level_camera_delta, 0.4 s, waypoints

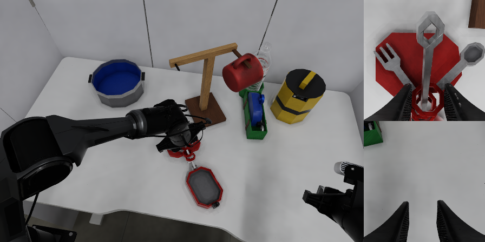R 322 512 134, 20 79 59, 95 0 -32, 25. L 8 636 320, 16 97 20, 88 -23 41, 30. Camera 716, 0 85 53, 100 0 0

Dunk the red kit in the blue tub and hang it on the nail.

R499501499499499501501 L496508498501499504513
